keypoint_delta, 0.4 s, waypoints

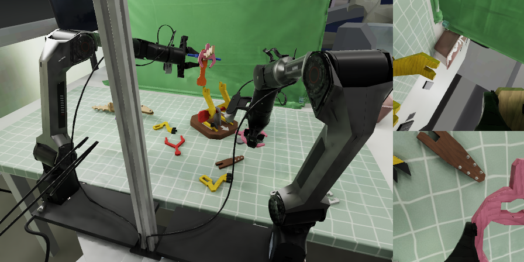R 174 418 635, 2 95 30, 37 -29 88, 65. L 14 277 917, 90 28 33, 11 -88 46, 24. Camera 531, 0 54 84, 100 0 0

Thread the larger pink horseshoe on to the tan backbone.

R477444507516473593477478514 L499499499498522491502480513
